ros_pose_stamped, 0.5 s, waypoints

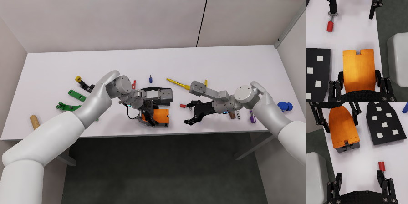R 518 -147 61, 12 68 -73, 97 -23 -4, 72. L 512 -11 57, 0 -49 -87, -100 1 0, 64. Camera 147 -7 867, 47 1 -88, 0 -100 -1
right_pose: {position: {x: 0.5181, y: -0.1467, z: 0.0613}, orientation: {x: -0.733, y: -0.571, z: -0.276, w: 0.246}}
right_gripper: {position: 0.0720}
left_pose: {position: {x: 0.5118, y: -0.0114, z: 0.0573}, orientation: {x: 0.682, y: -0.686, z: 0.180, w: 0.181}}
left_gripper: {position: 0.0640}

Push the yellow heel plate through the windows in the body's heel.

right_pose: {position: {x: 0.5253, y: -0.1489, z: 0.0608}, orientation: {x: -0.741, y: -0.550, z: -0.300, w: 0.239}}
right_gripper: {position: 0.0318}
left_pose: {position: {x: 0.5115, y: -0.0129, z: 0.0571}, orientation: {x: 0.682, y: -0.686, z: 0.180, w: 0.181}}
left_gripper: {position: 0.0233}
